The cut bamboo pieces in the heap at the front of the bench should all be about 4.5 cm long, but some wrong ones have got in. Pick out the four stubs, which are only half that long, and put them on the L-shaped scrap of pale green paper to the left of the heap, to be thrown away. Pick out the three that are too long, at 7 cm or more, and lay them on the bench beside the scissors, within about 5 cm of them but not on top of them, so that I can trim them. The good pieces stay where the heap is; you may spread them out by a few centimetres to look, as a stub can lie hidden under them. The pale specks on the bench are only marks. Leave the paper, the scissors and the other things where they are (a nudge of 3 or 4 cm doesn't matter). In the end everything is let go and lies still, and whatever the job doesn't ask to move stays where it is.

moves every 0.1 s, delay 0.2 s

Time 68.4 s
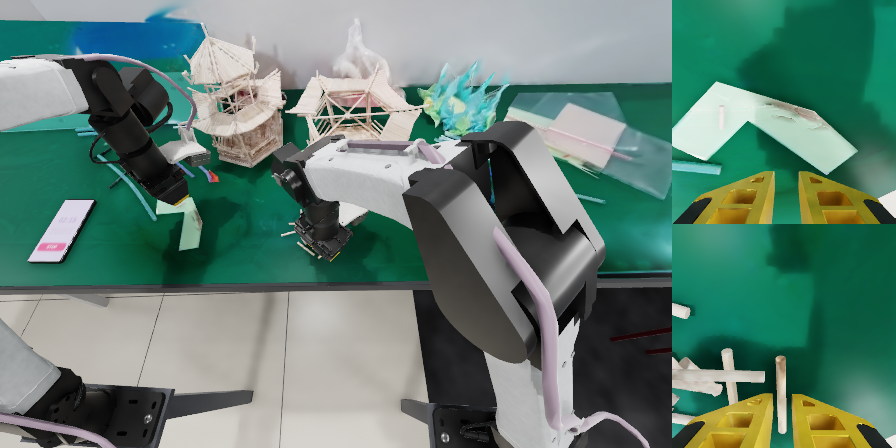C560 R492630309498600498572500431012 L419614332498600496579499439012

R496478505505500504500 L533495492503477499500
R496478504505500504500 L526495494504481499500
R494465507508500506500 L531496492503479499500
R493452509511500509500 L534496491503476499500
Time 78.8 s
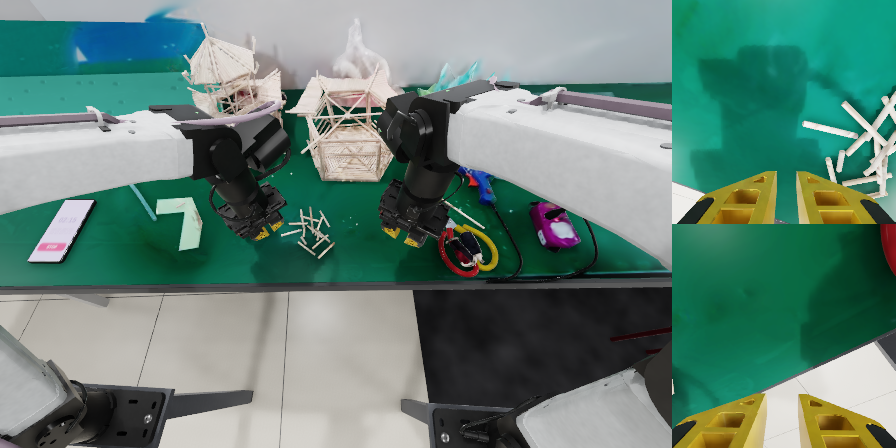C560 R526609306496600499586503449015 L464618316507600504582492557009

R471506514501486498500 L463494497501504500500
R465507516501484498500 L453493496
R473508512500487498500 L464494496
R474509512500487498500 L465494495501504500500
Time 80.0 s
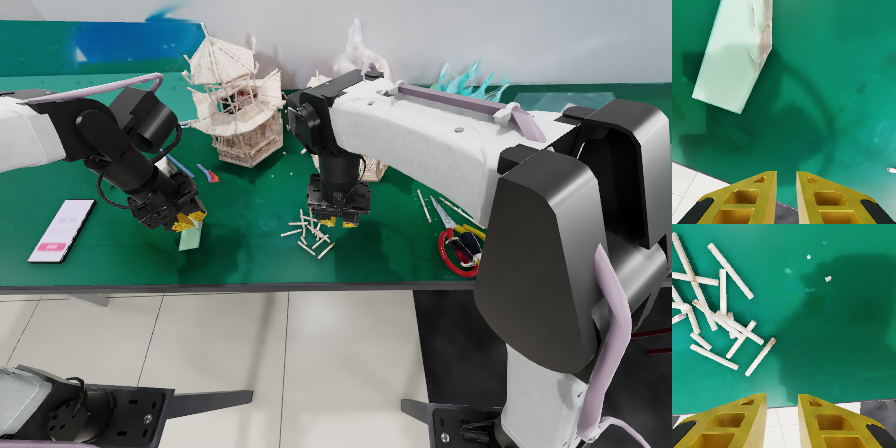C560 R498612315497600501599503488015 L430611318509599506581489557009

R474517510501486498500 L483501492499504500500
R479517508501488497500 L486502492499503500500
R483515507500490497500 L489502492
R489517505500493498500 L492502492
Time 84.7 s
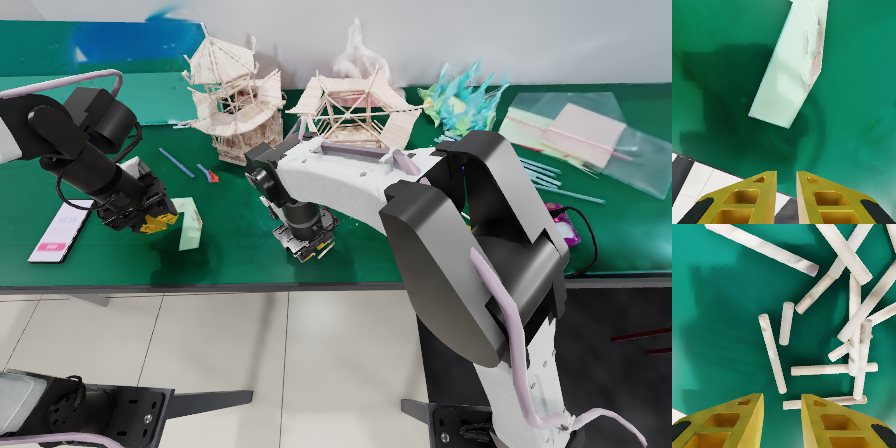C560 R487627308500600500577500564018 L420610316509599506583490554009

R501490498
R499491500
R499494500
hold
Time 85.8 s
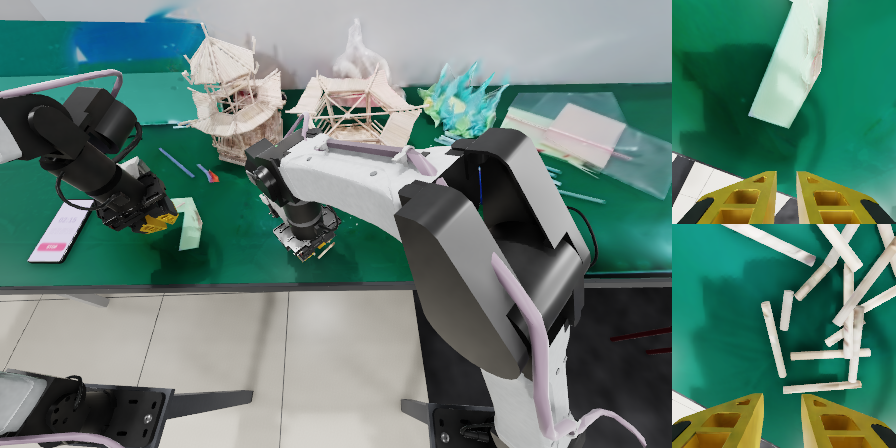C560 R487625308499600501576500565018 L420610316509599506583490554009

R500515497
R500513498
R501514497
R501513497498501498500
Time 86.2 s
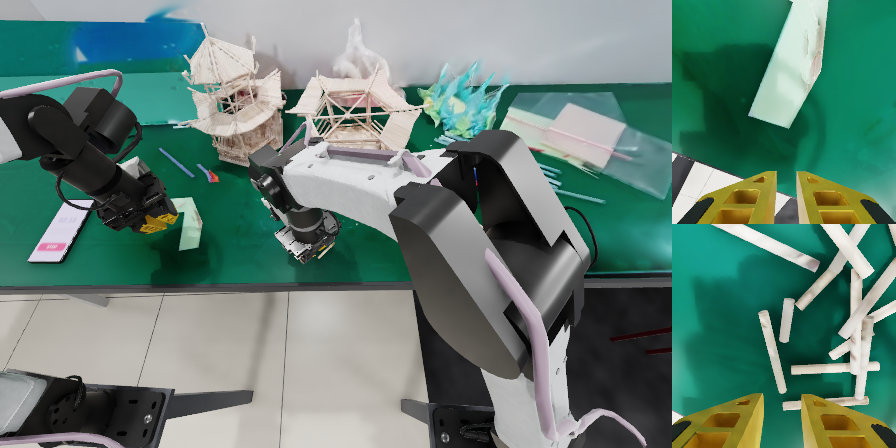C560 R487628308497600503576500565018 L420610316509599506583490554009

R501512497498501498500
R501512497498500498500
R501512497498500498500
R501511497498500498500
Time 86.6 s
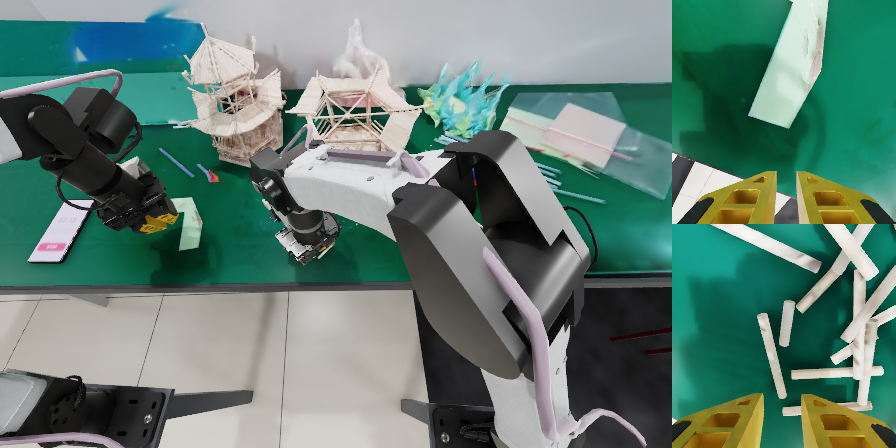C560 R487629308497600503576500565018 L420610316509599506583490554009

R501511497498500498500
R501511497498500498500
R501511497498500498500
R501510497498500498500
R501509497498501498500
R501506498
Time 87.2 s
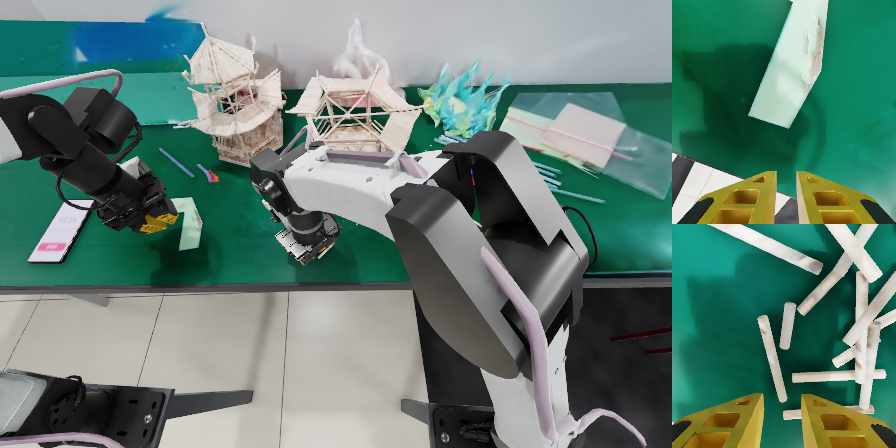C560 R487630308497600503576500565018 L420610316509599506583490554009

R501503499
R500502499499501499495
R500502499499501499495
R501502500499501499495
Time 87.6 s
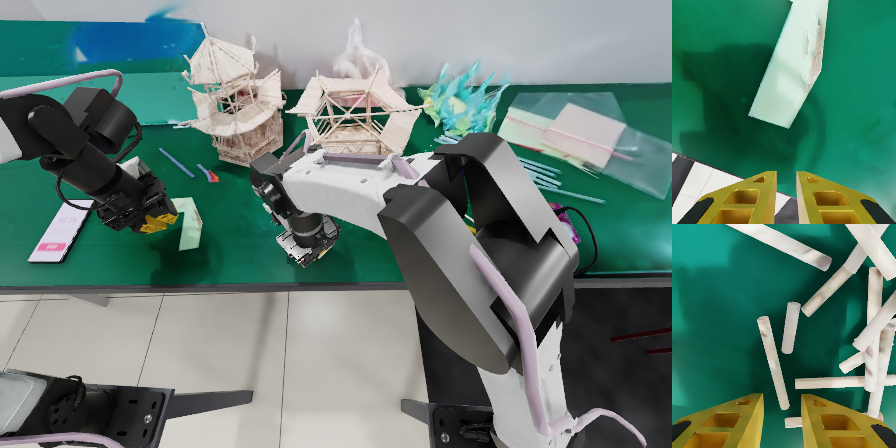C560 R487631307498600502576500565017 L420610316509599506583490554009

R501502500499501499495
R501502500499501499495
R500502500500501500495
R500502501500500500495
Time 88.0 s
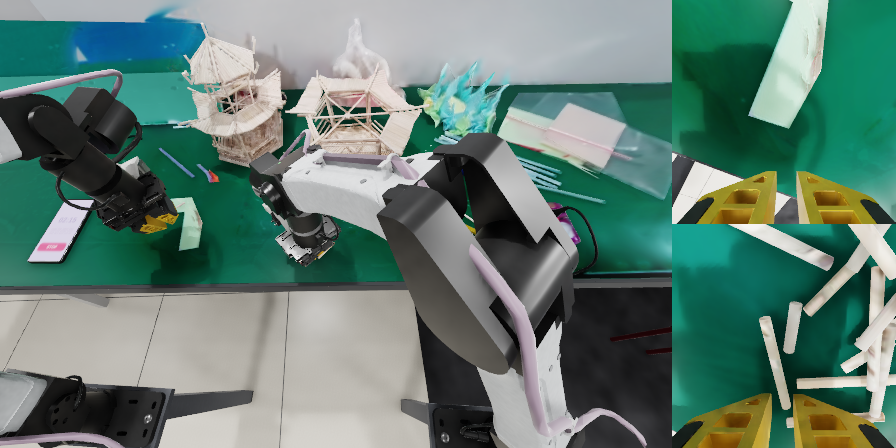C560 R487631307498600501576500565008 L420610316509599506583490554009

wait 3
R499492502502500501508
R497483504503500503500
R494471506506500506500
R492459508508500508500
R484464503506500506500
R475470499503500504500
R473479500502500503500
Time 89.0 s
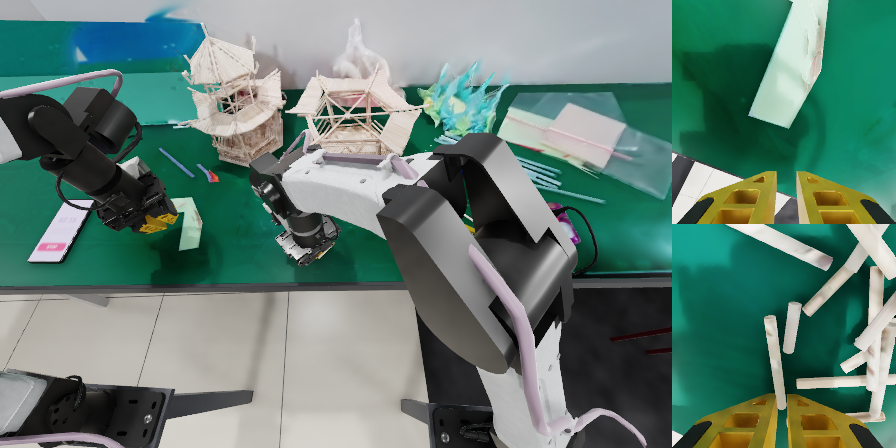C560 R487631307498600501577500564004 L420610316509599506583490554010

R477495501501500501500
R489505501
R495505502500501500500
R494496504
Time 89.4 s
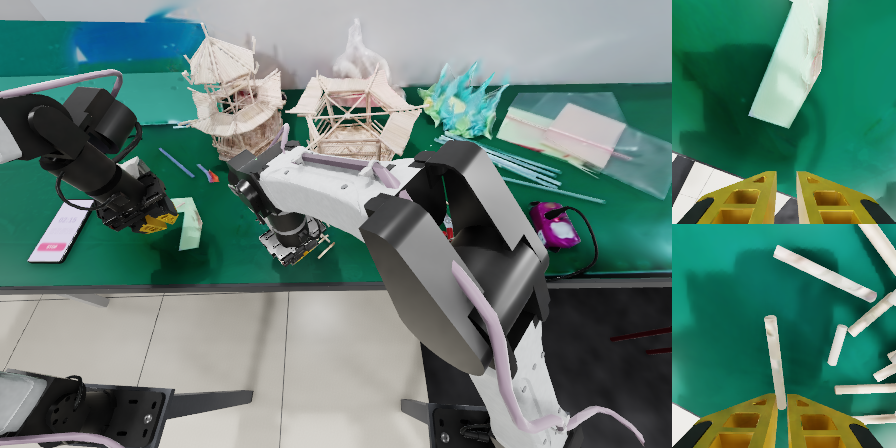C560 R481629306499600501576500565004 L420610316509599506583490554010

R495497504
R496497504
R496497503
R496497503
R496497503
R496497503
R496497503
R496497503501501502514
R497497502501501501511
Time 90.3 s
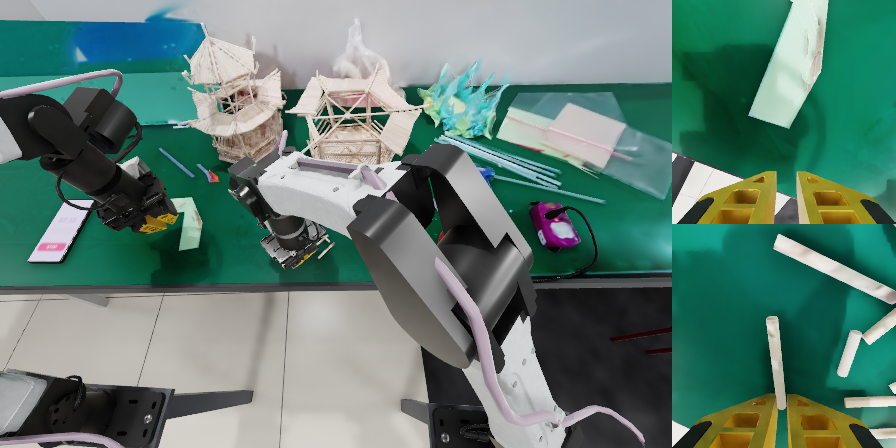C560 R480631306500600500576500565004 L420610316509599506583490554010

R498497501501500501505
R499497501
R499497501
R499497501
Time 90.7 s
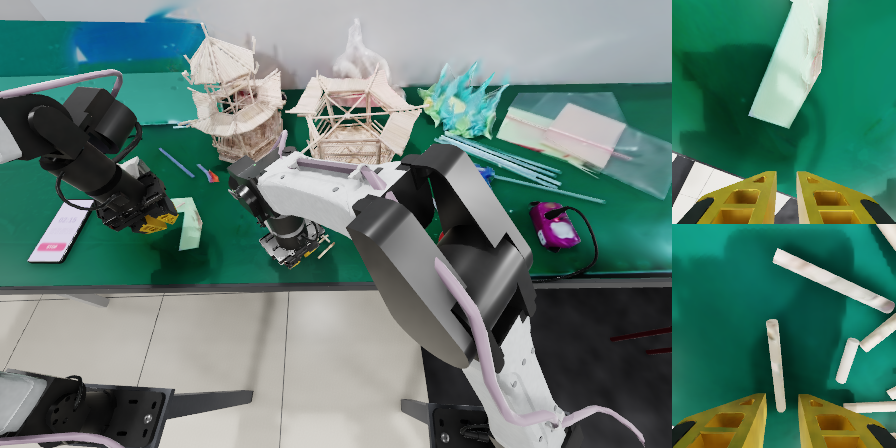C560 R480631306499600501577500564015 L420610316509599506583490554010

R497487502502500502500
R495477504504500504500
R493463506507500507500
R491450508509500510500
R503442506508500509500
R516441504507500508500
R532454499504500504500 L508501500500500500517
R545470495 L515502499500500501517
R551481495499499499500 L520503499499500501508
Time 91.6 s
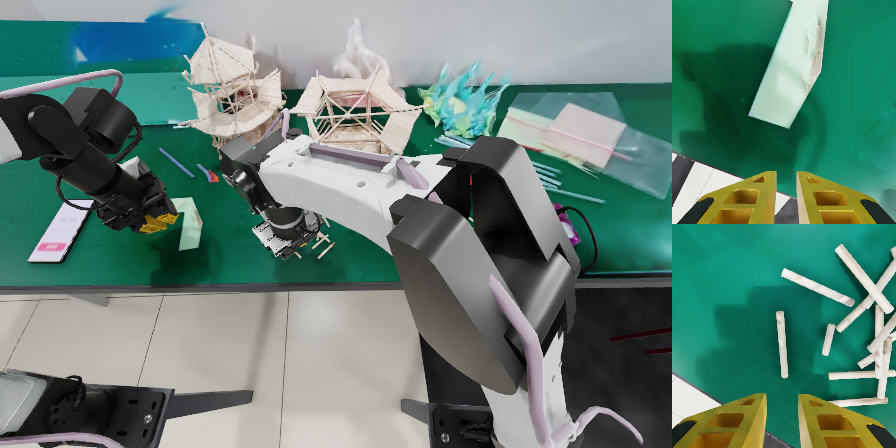C560 R480620307492599507577501564015 L420610316509599506583490554014

R551484495 L532505499
R548482495 L540506500499500502500
R547480494501497501500 L544508502498500502500
R544480495501497502500 L545507505
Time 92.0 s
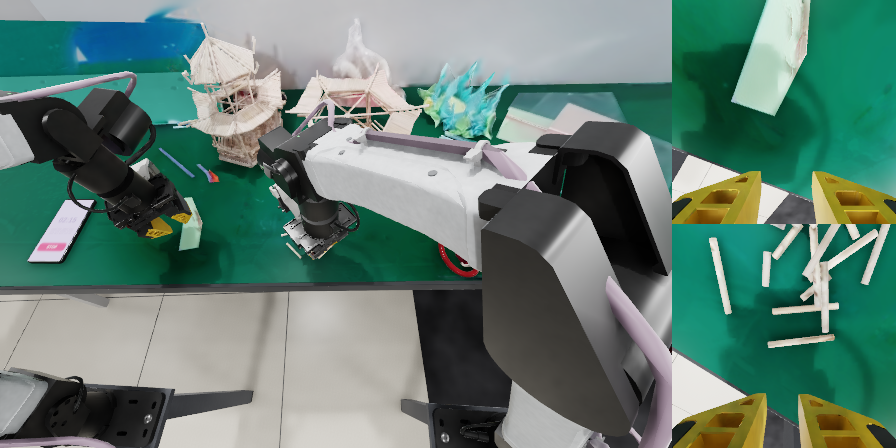C560 R495617305496600505578500563015 L426610314509600504584490554026

R543482495501497502500 L545504508501498503500
R543484494501497501500 L547504508501498503500
R533485494501497501500 L537503509502498502500
R533485494501496502500 L536504507501497502500
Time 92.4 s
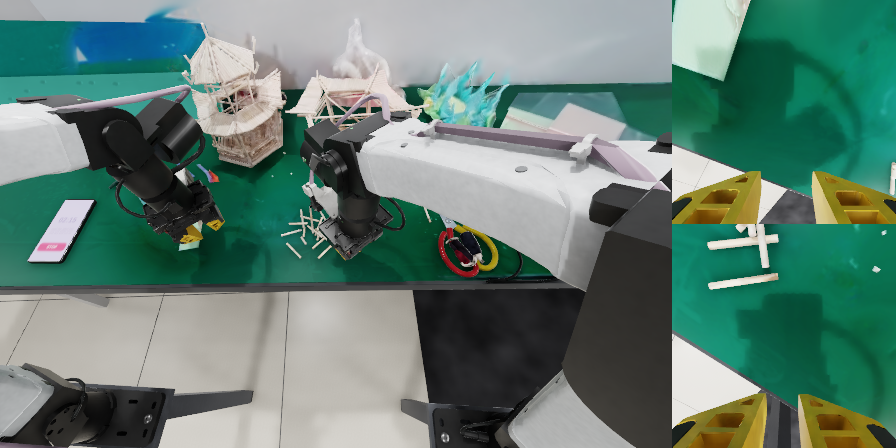C560 R509615304497600503578501562015 L440613313507600501585494553026

R537486492500497501500 L538504507501498503500
R543486491 L546505507501499503500
R534487492501497501500 L537504505
R534487491501496501500 L537505504501498503495
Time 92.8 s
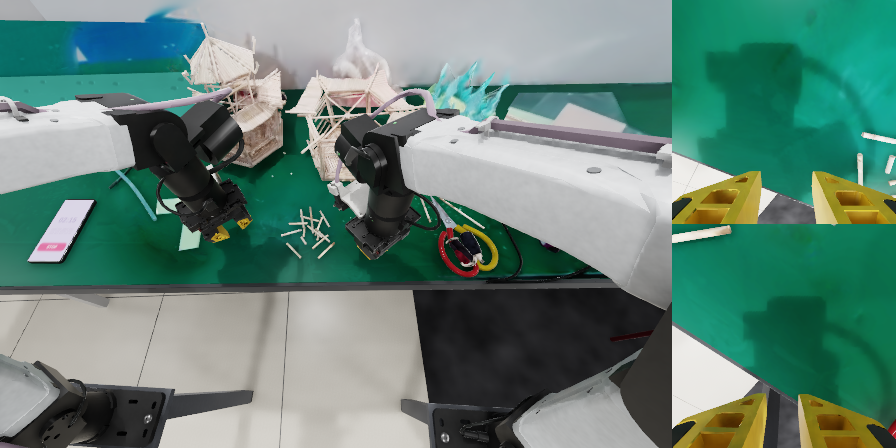C560 R519614304497600503578501562015 L452614314506600501584494554026

R537488490500496500500 L539505504500498503495
R542488490500497500500 L547506504500499503495
R533489491500497500500 L538506503500499502495
R530489490500496500500 L534508503501499502495
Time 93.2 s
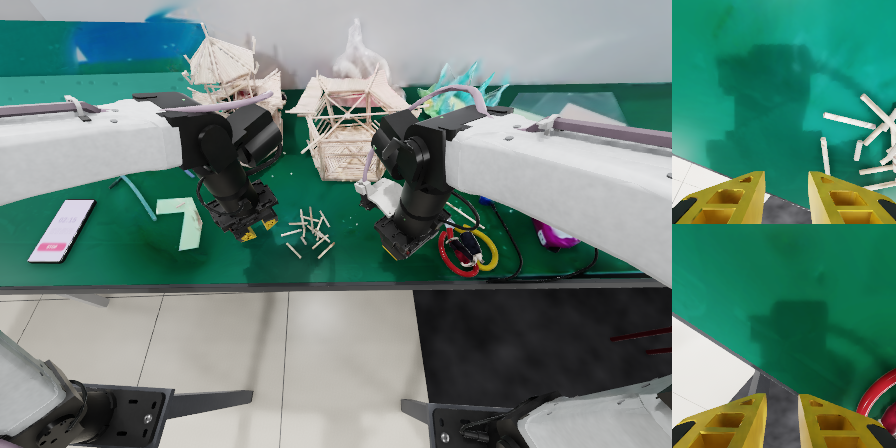C560 R530612303497600502578501562015 L464615314504600499584497554021

R529490490500496500500 L531510503501499502495
R529490490501497500500 L532511503
R525490491501497500500 L528512501
R521491491501496500500 L523509501
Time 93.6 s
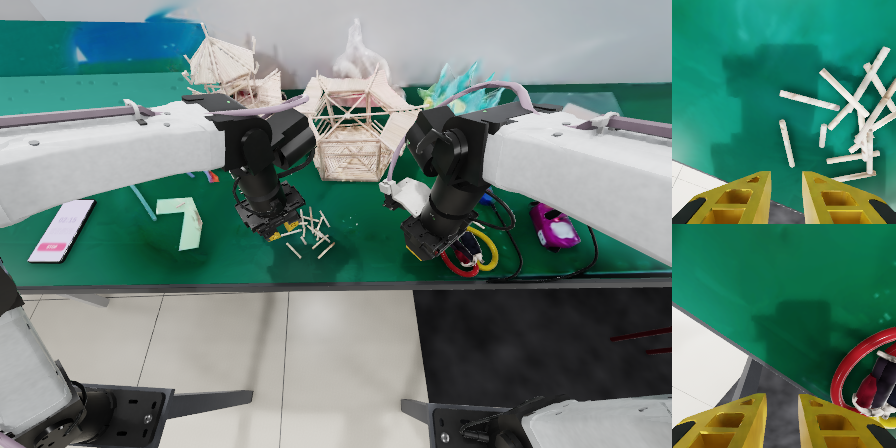C560 R539611302498600501578501562015 L474617314503600499584498555015

R515492492501497500500 L516506502
R514492491 L512508502
R513492491 L509511502
R514492491 L508513501501501502500
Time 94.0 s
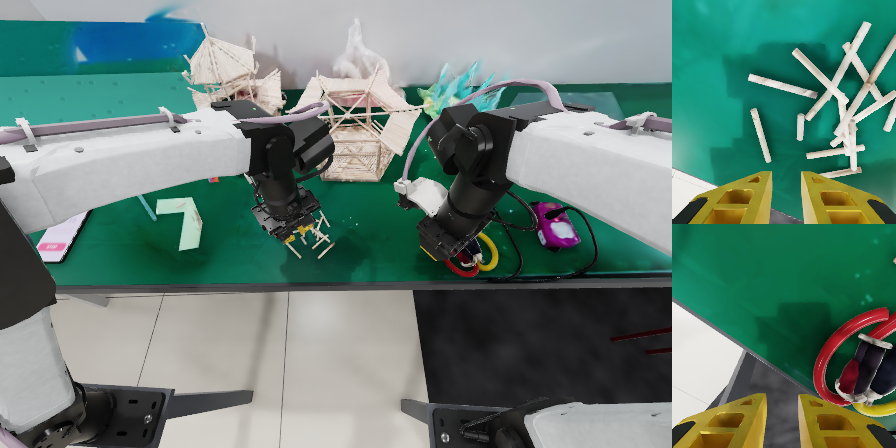C560 R544611301498600501577501563015 L479619314503600498583498556014

R513492491 L508515500501502503500
R513492491 L508516501501502502500
R513492491 L508517501501502502500
R511493491 L507514500
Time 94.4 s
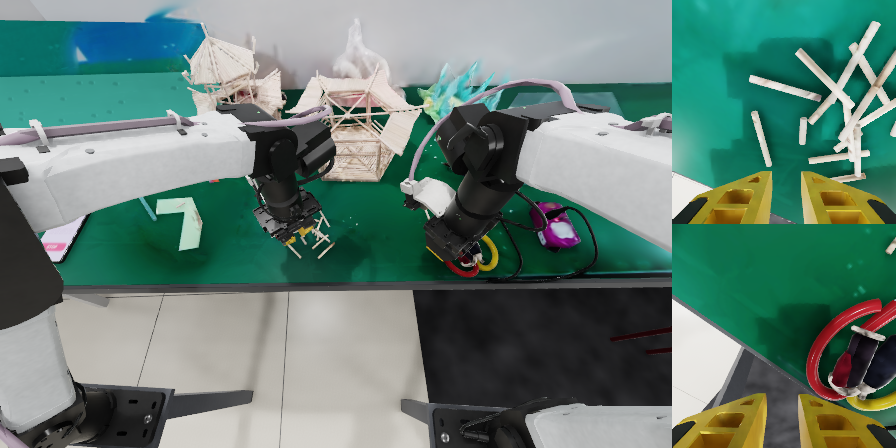C560 R547611301498600501577501564015 L479621314502600497583500556014

R509493491 L506512499
R507493491 L506511499
R506493492 L506510499
R505493492 L506510499
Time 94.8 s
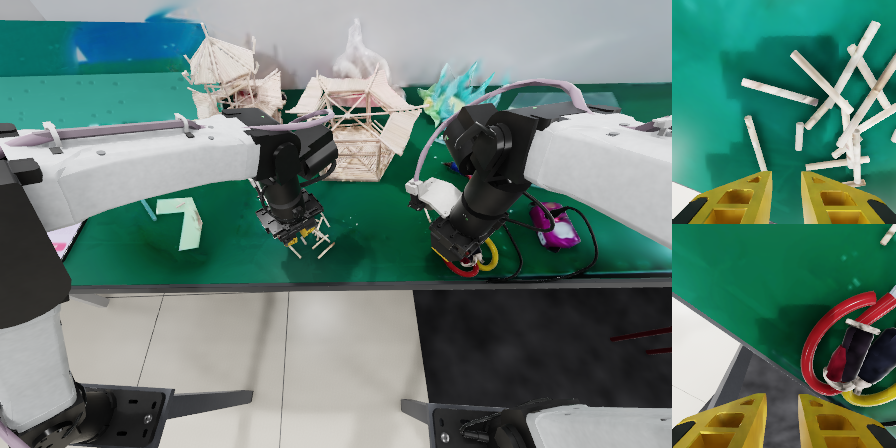C560 R548610301498600501577501564015 L480623314502600498583500556014

R505493492 L504508499
R504494495 L503504501
R503497497 L502500503
R501500498 L501499502
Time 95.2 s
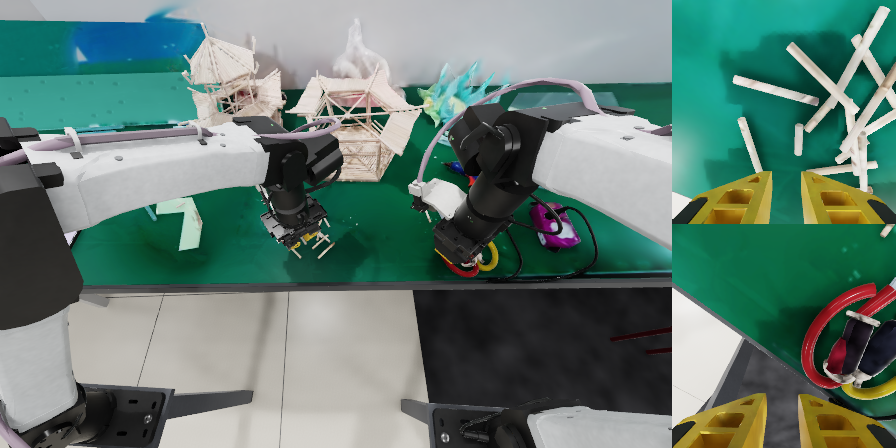C560 R549609299498600502577500564015 L481625313500600497584501555014

L502499502
L502498501
L502498501
L502498501
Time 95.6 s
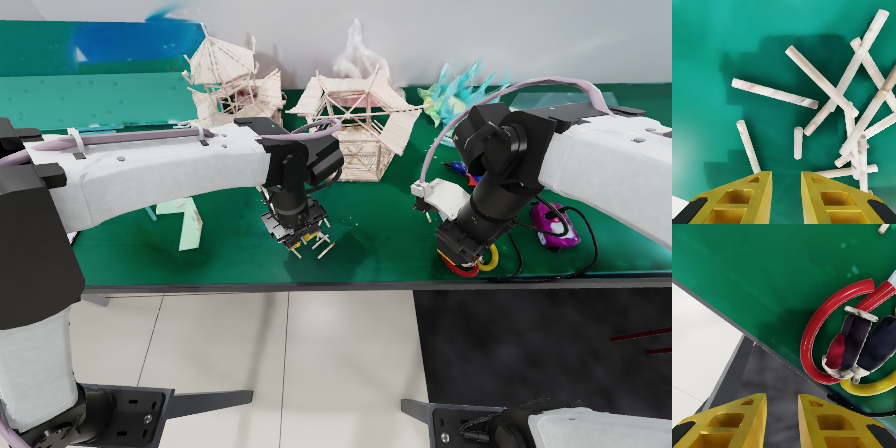C560 R550609299498600502576500565015 L481626314499600498584502555014

L501499501
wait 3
L501506500
L502512499
L501516498
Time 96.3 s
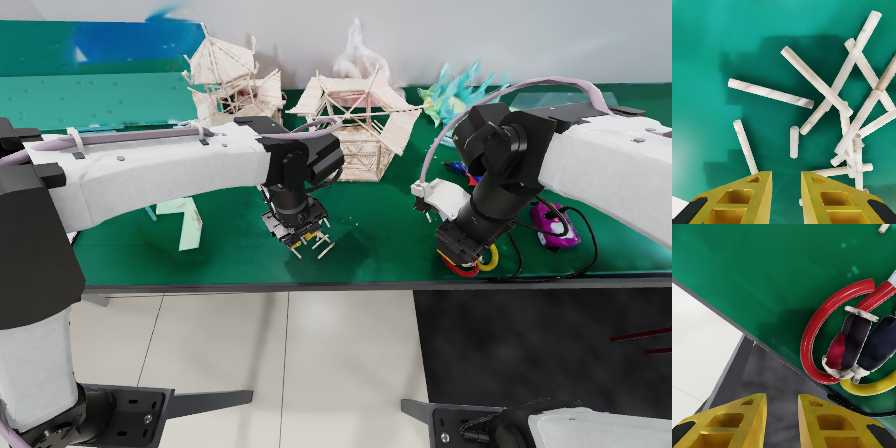C560 R550609299498600502576500565015 L481625314500600499584501555014

L497519495
L494518494498500502500
L492517492497500503500
L491515491497500503500
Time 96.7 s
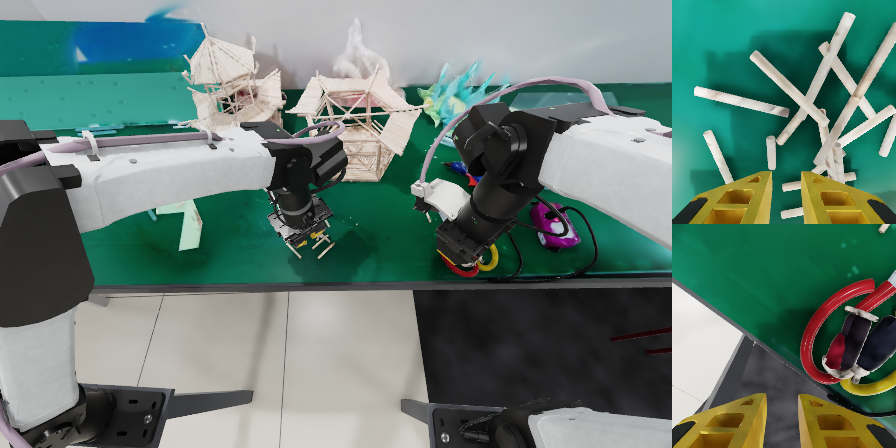C560 R550609299498600502576500565015 L484628316503600501584497554014

L492514492497500503500
L492511492497500503500
L492509492497500503500
L492509493497500503500
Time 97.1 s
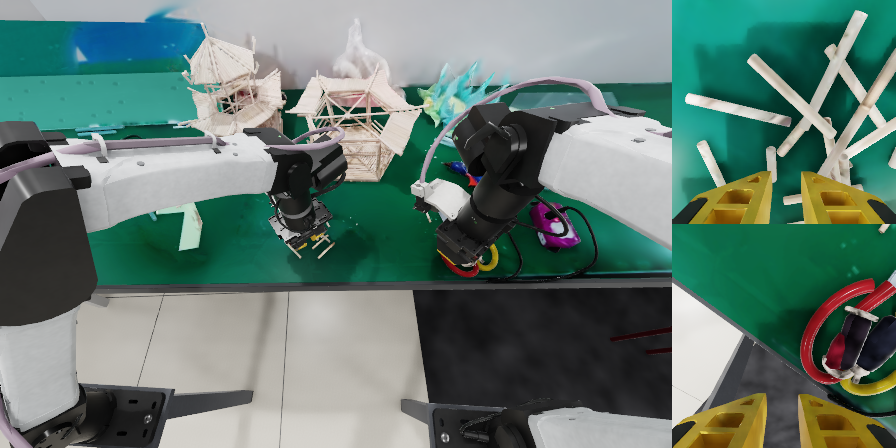C560 R550609299498600502576500565015 L484630316503600501584497554014

L492509493497500503500
L493509493497500503500
L493509493497500502500
L493508493497500502500
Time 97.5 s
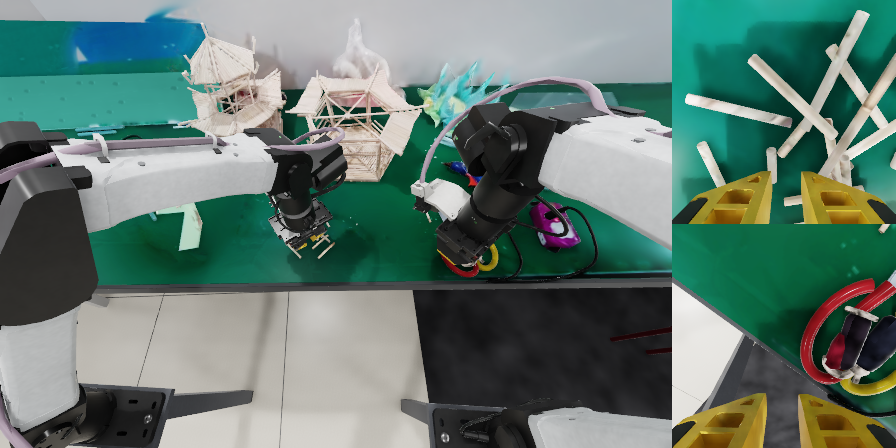C560 R550609299498600502576500565015 L484630316503600501584497554014

L493508493497500502500
L493508493497500502500
L493508493497500502500
L493508493497500503495
L493508493497500503495
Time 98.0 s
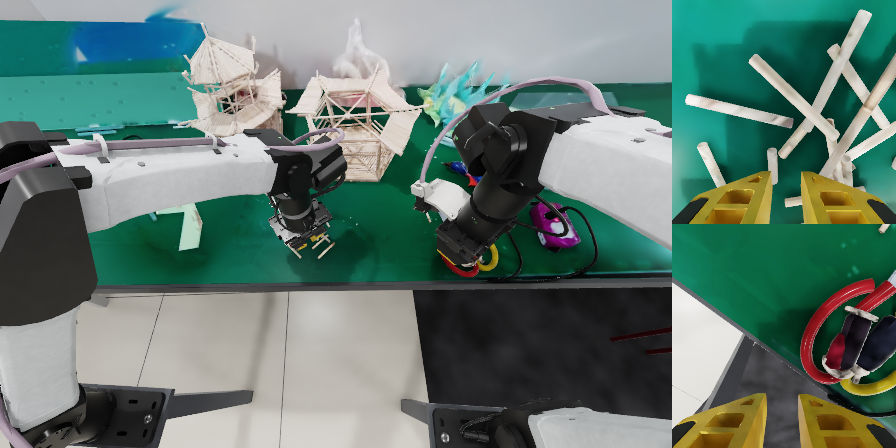C560 R550609299498600502576500565015 L484630316503600501584497554014

L494508494498500502495
L495508495498500502495
L496508495498500501495
L498507496
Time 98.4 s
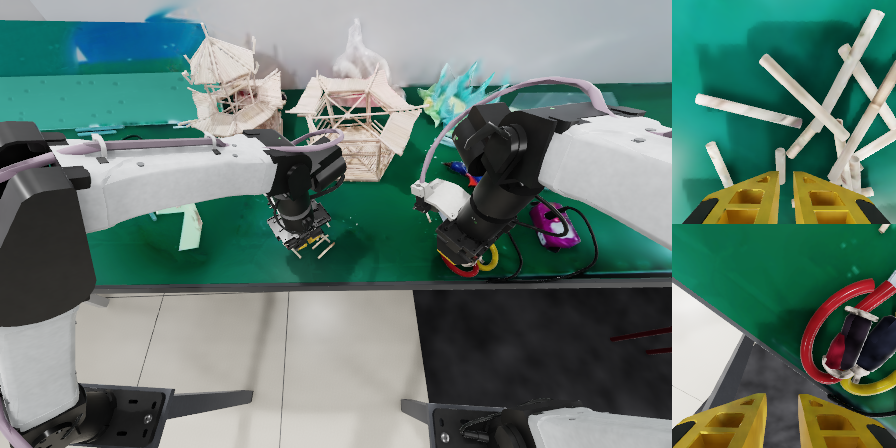C560 R550609299498600502576500565015 L483630315501600500584499554004

L498508496
L498508496
L498508496
L500498498500500499508
L501489500501500497500
L504477502504500495500
L506466504506500492500
L505466504506500493500
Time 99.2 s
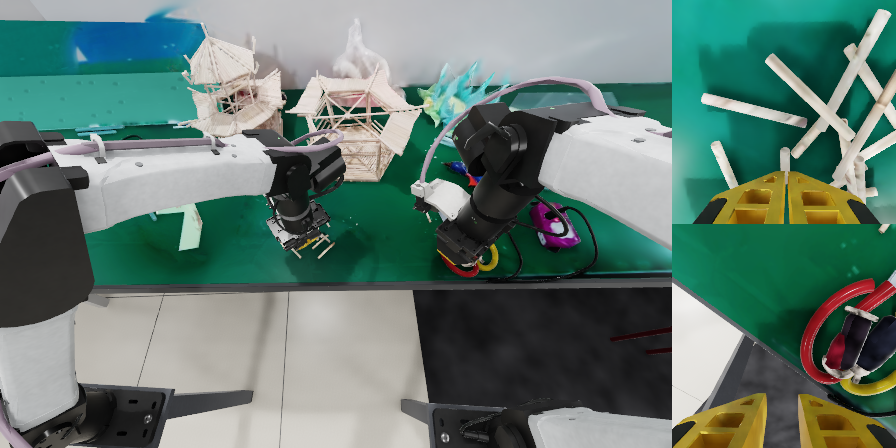C560 R550609299498600502576500565015 L482630315501600500584499554000

L506468504505500493500
L506474504504500494500
L505479503504500495500
L505479503504500495500
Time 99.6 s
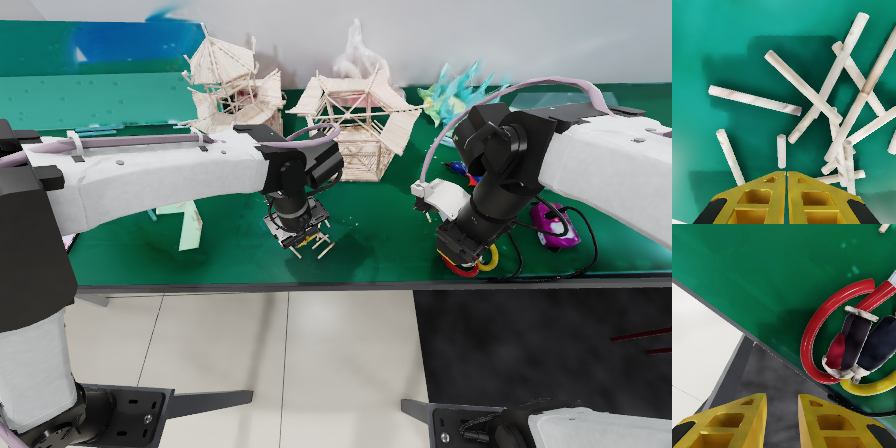C560 R550609299498600502576500565015 L482627315503600502584496554000

L505479503503500495500
L505481503503500495500
L504488502502500497500
L502495501
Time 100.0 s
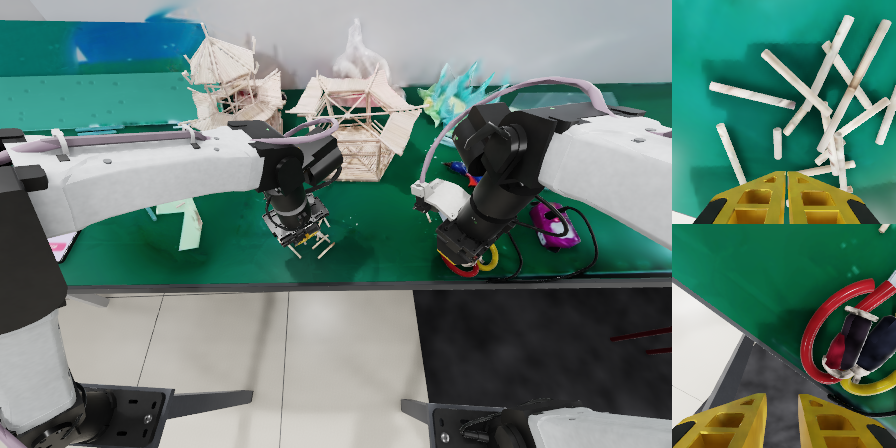C560 R550609299498600502576500565015 L483624316505600504584493554000

hold
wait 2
L497504496496500504516
L492509492492500508516
L494515494493500507509
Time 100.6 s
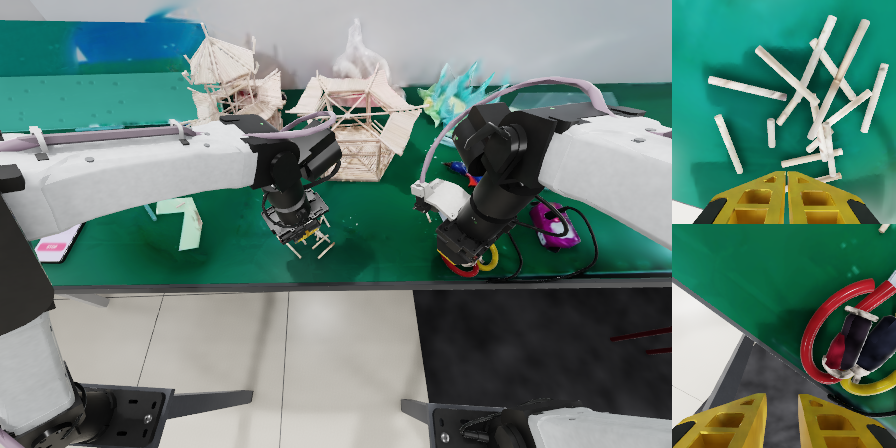C560 R550609299498600502576500565015 L483622316507600505584491554004

L499524498496500504500
L498529498496500504500
L497527497496500504500
L495528495496500504500
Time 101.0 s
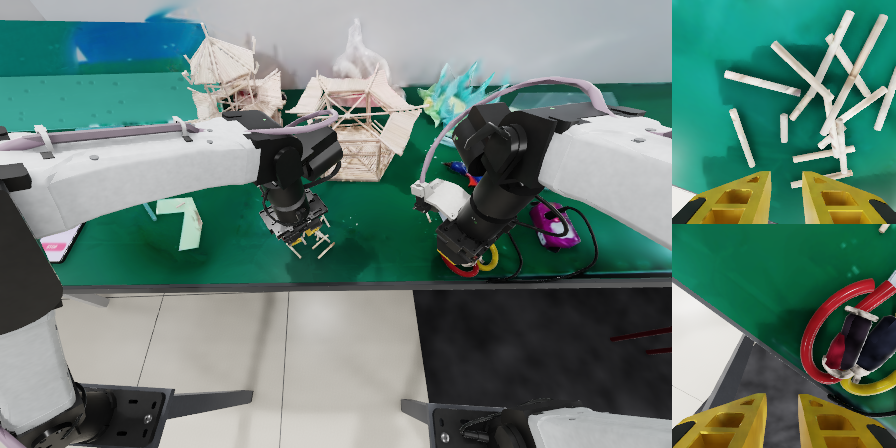C560 R550609299498600502576500565015 L483622315504600502584496554015

L495529495496500504500
L493529494495500505500
L493529494495500505500
L493529494495500505500
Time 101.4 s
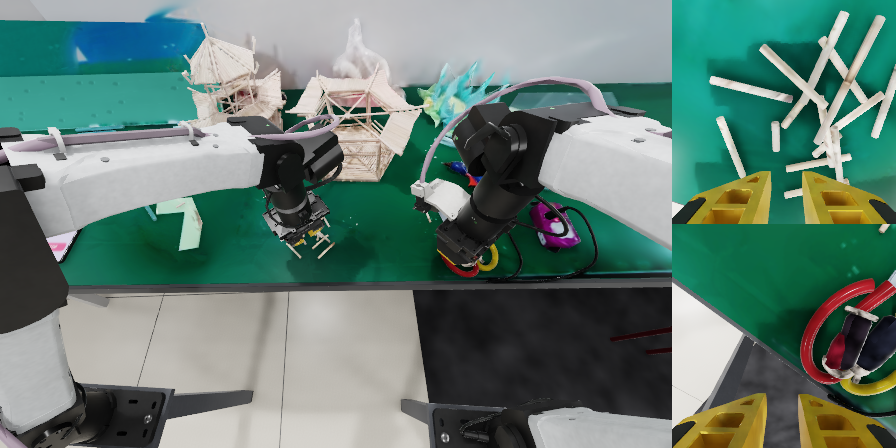C560 R550609299498600502576500565015 L483624315505600503584494554015

L493528494495500505500
L493526494495500505500
L493524494496500505500
L493523494496500505500
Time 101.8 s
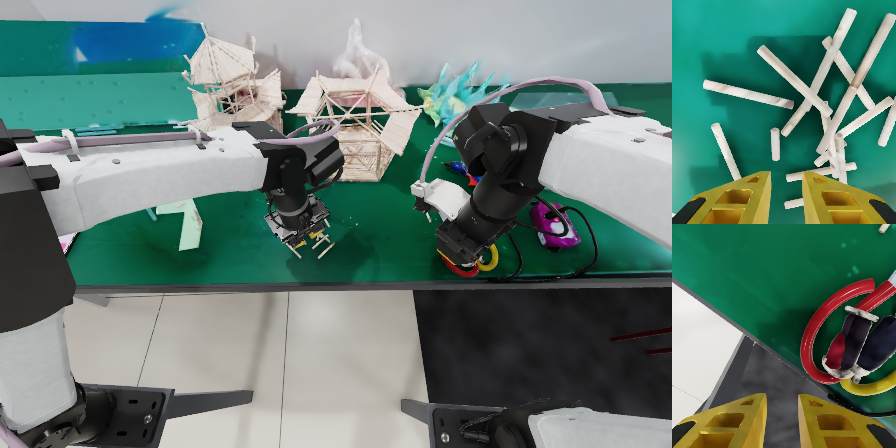C560 R550609299498600502576500565015 L483626315505600502584495554015

L493522494496500505500
L493522494496500505500
L493522494496500505500
L493518494496500504500
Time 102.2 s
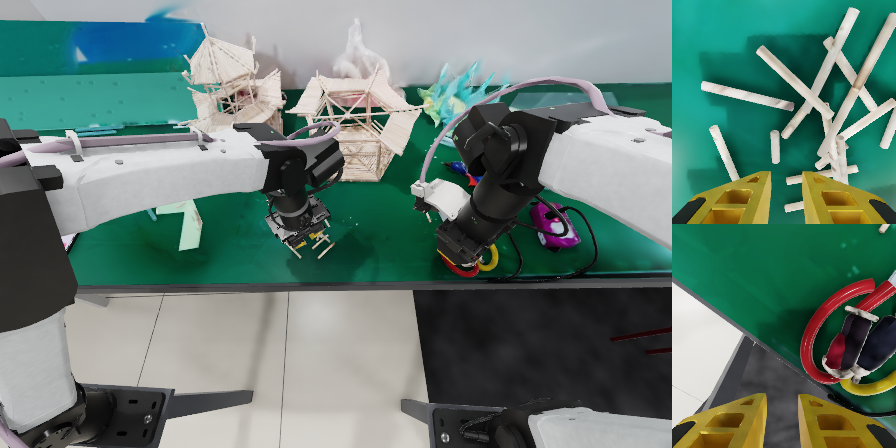C560 R550609299498600502576500565015 L483627315504600502584495554015

L496510497498500503500
L499503499
L499503499
L499503500
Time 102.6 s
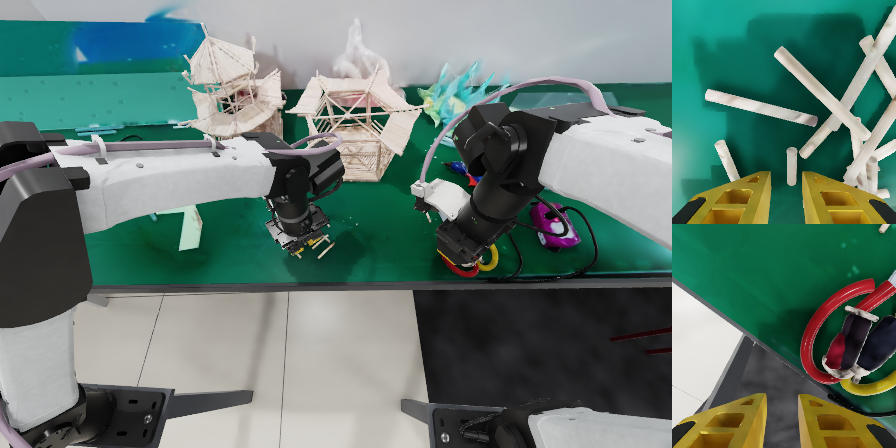C560 R550609299498600502576500565015 L482631314501600499584500555015

L499503499
L499503500
L499503499
L499503499
L499503500
L498503500
L499503500
L499503499500500501495
L499503500500500501495
L499503500500500501495
L500503500500500500495
L500503500500500500495
L500503500500500500495
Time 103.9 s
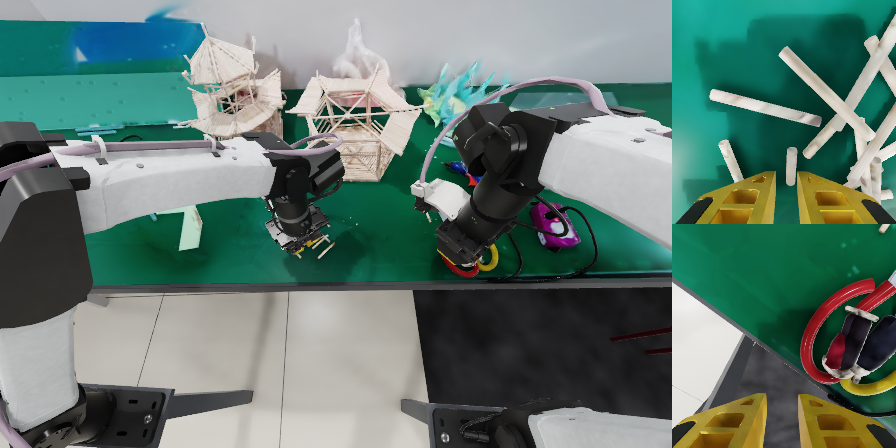C560 R550609299498600502576500565015 L482631314501600499584500555008

L500503500
L500503500
L500503500
L500503500500500500508
L502493502501500498500
L503484503503500496500
L505472505506500494500
L507461507508500492500
L507461507507500492500
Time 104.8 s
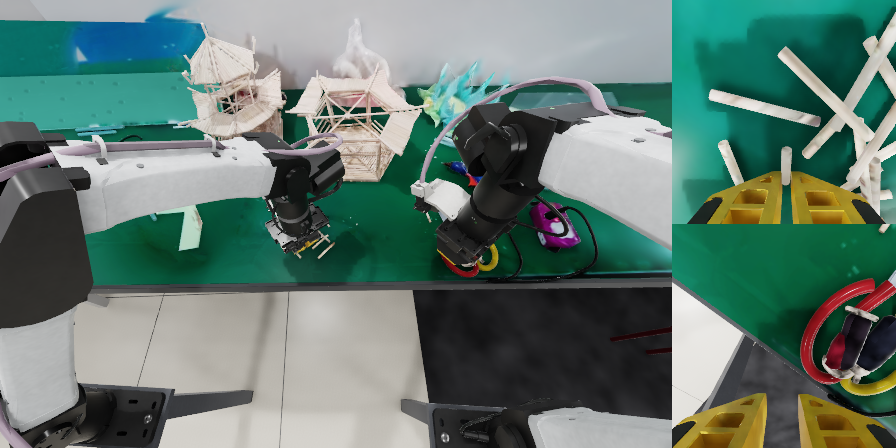C560 R550609299498600502576500565015 L482631314501600499584500555003

L506462506507500493500
L506466506506500493500
L505469505506500494500
L505469505506500494500
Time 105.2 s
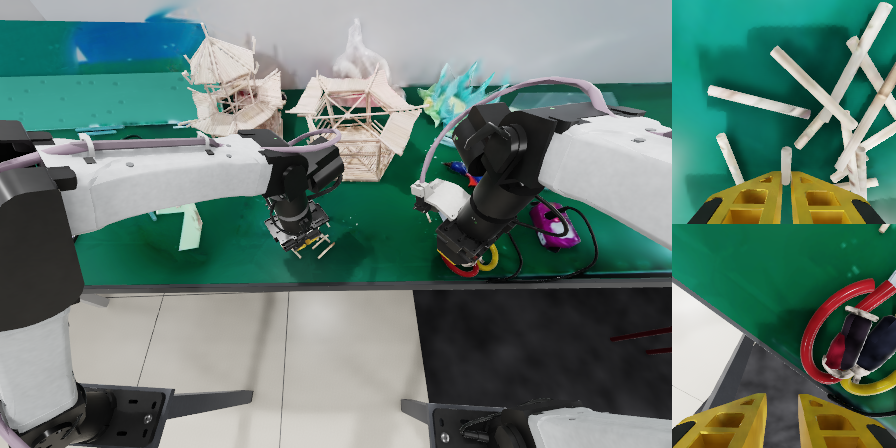C560 R550609299498600502576500565015 L482629314502600501584498555003

L505469505505500494500
L504473504505500495500
L503481503503500496500
L501490502
